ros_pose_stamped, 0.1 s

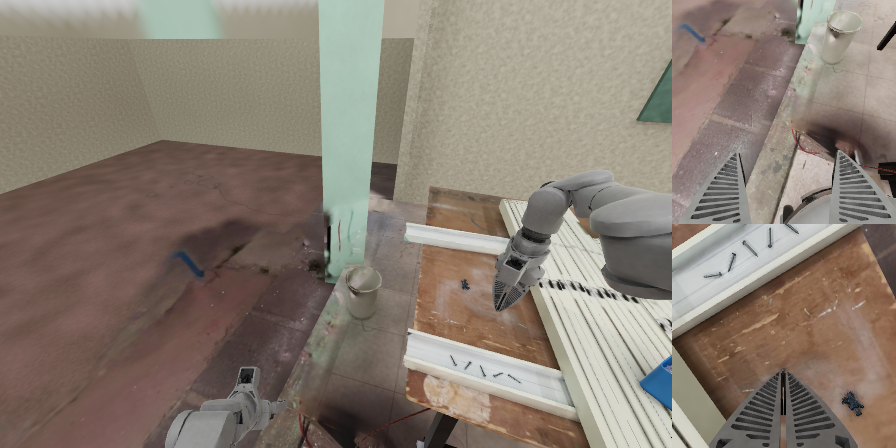R 564 -444 63, -1 0 -100, 76 66 -1, 2. L 423 230 -187, 49 -1 -87, 0 -100 1, 119. Base. Camera 50 26 670, 84 -1 -54, -1 -100 0
right_pose: {position: {x: 0.5638, y: -0.4436, z: 0.0633}, orientation: {x: -0.415, y: -0.910, z: 0.001, w: 0.004}}
right_gripper: {position: 0.0023}
left_pose: {position: {x: 0.4230, y: 0.2296, z: -0.1874}, orientation: {x: 0.968, y: 0.001, z: 0.251, w: 0.004}}
left_gripper: {position: 0.1191}
base: {forward: 0.0000, left: 0.0000, turn_left: 0.000}

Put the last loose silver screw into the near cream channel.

right_pose: {position: {x: 0.5648, y: -0.4465, z: 0.0653}, orientation: {x: -0.418, y: -0.909, z: 0.001, w: 0.002}}
right_gripper: {position: 0.0000}
left_pose: {position: {x: 0.4230, y: 0.2296, z: -0.1873}, orientation: {x: 0.968, y: 0.001, z: 0.250, w: 0.004}}
base: {forward: -0.0001, left: 0.0000, turn_left: 0.000}
